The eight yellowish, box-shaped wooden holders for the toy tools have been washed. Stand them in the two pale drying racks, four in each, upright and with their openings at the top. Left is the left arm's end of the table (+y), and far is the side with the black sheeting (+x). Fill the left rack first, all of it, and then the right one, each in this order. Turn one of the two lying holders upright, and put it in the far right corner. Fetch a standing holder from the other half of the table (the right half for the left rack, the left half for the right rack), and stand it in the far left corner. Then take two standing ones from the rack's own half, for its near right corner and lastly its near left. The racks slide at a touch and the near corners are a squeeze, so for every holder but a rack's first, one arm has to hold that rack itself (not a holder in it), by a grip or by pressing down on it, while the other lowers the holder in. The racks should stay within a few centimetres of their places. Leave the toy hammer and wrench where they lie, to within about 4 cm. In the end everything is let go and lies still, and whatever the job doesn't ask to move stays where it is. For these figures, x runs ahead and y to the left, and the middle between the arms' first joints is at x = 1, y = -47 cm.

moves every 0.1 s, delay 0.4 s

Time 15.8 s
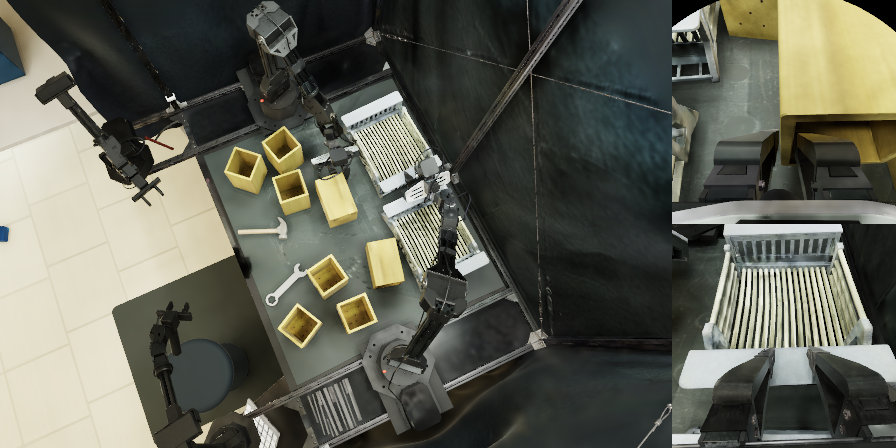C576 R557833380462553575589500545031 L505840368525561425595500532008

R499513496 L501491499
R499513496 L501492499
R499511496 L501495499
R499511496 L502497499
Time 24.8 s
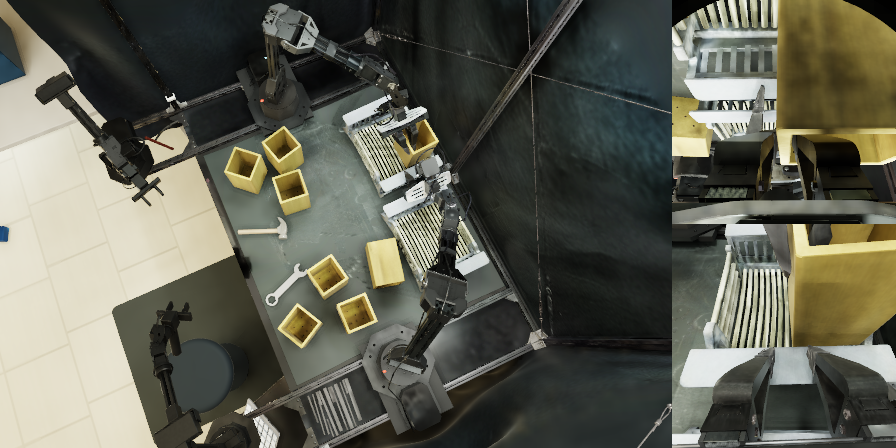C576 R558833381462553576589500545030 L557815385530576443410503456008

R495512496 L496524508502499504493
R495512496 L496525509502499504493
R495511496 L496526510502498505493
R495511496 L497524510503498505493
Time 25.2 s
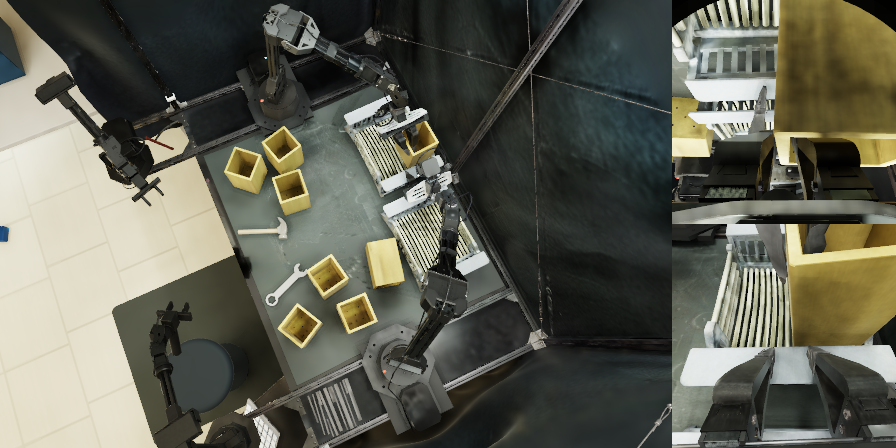C576 R558833380462553576590500545030 L557816384531575442410503457008

R494512496497499500500 L497524511503498505493
R495512496497499500500 L496524511503498505493
R494512496497499500500 L496524511503498505493
R494511496497498500500 L496523511503498505493
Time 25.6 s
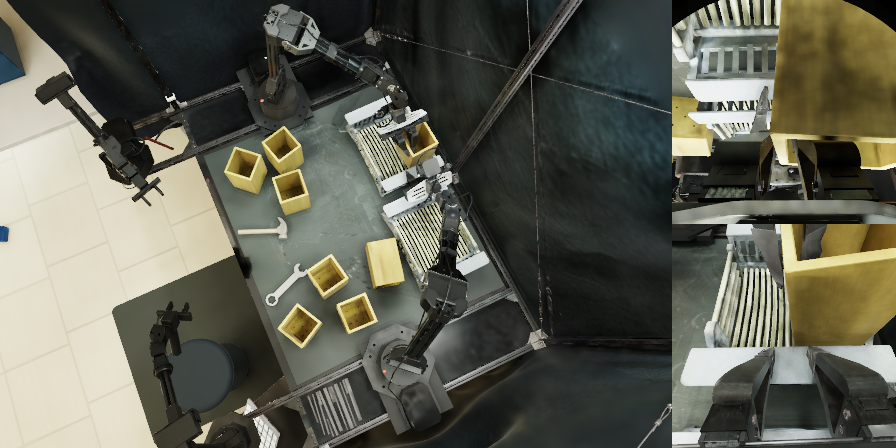C576 R559833380463553576590500544030 L557816384531575441410504457008

R494511496497498500500 L496523511503498505493
R494511496497498500500 L496524511503498505493
R494511496 L496524511503498505493
R494512496 L497522511503498505493
R494512496 L496523511503498506493
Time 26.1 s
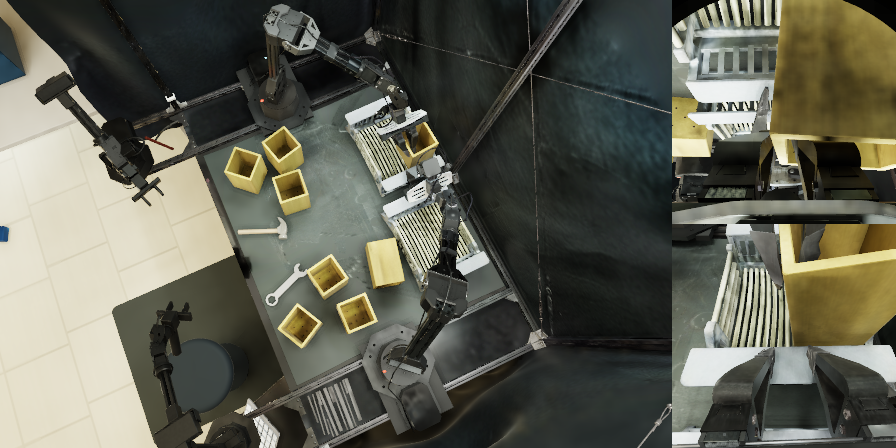C576 R559833381463553576590500544030 L557817384531575441410504457008

R494512496 L497520511503498506493
R494511496 L497517511504498506493
R494512496 L497515511504498506493
R494511496 L498513512503498506493
R494512496 L498509512503498506493
R494512496 L498508511503498506493
R494511496 L499506510502498505492
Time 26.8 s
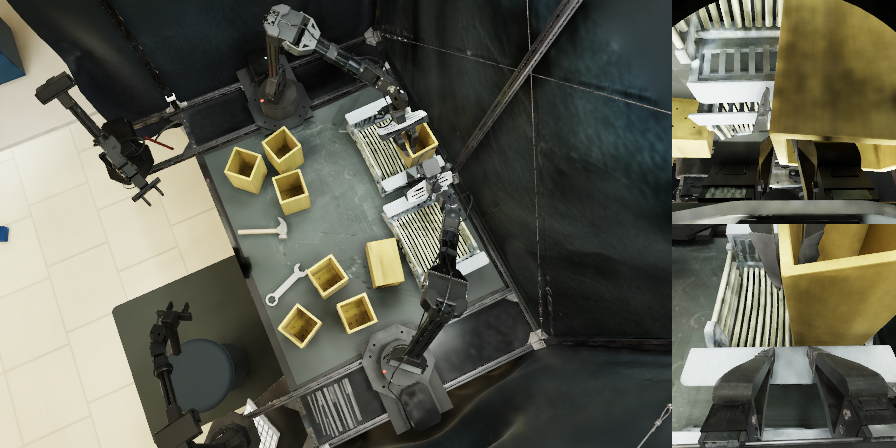C576 R559833380463554576590499544030 L557817384531575442410504457008

R494511496 L499503509502498504492
R494511496 L499501508502498504492
R494511496 L500500508502498504492
R494512496 L500497506501499503492
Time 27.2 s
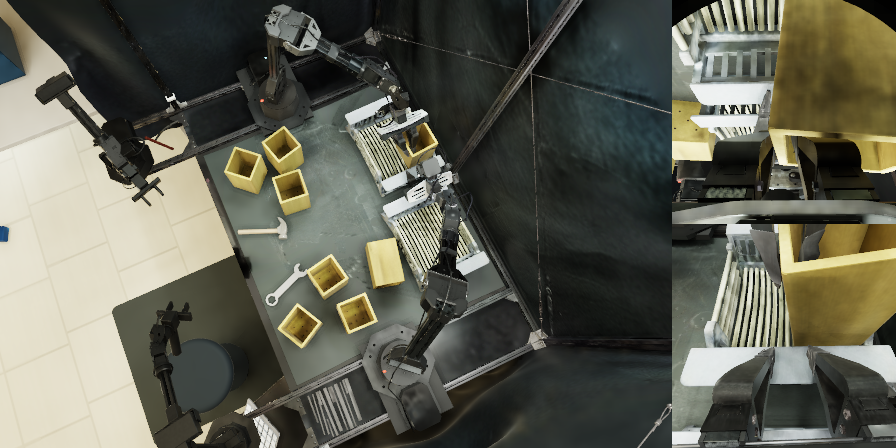C576 R559833380463554576590499544030 L556817384528577443409502458008

R494511496 L499497504501500503493
R494511496 L500495503
R494511496 L499494501
R494511496 L499494500
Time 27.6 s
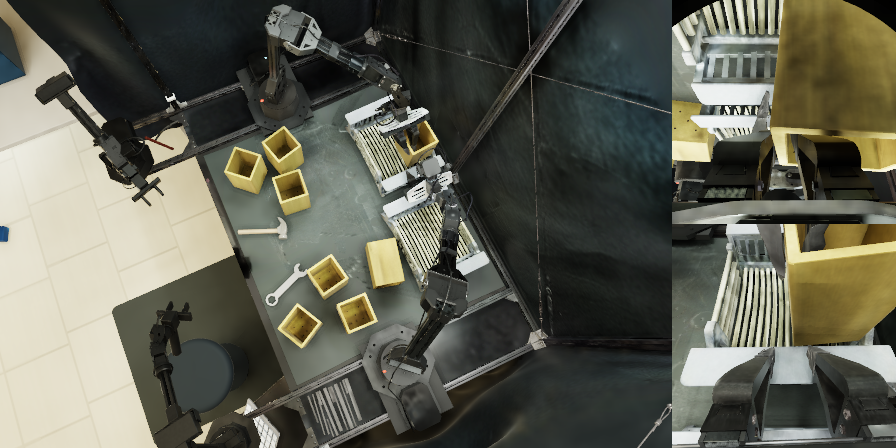C576 R559833380463554576590499544030 L557816386527579445410500457008

R494511496 L498493498501500502493
R494511496 L499491499
R494511496 L499491498
R494511496 L498492499500501501493
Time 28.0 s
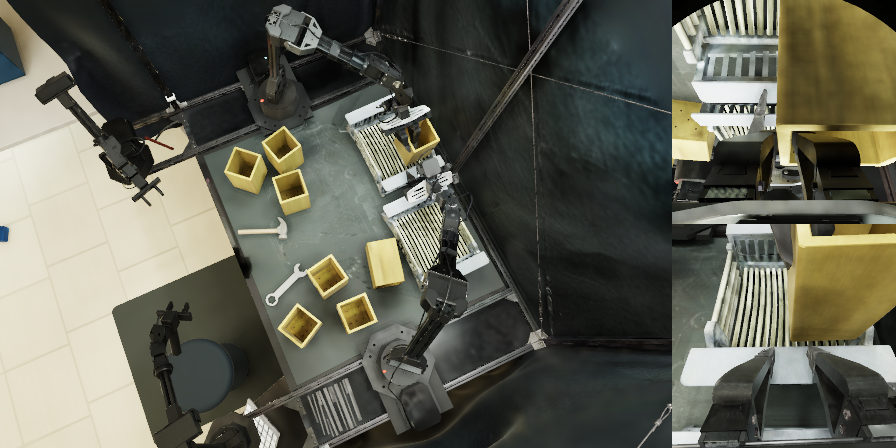C576 R559833380463554576590499544030 L557814387525580445410499457008

R494511496 L498491499
R494511496 L496495501
R494511496 L495498503
R494511496 L494500504
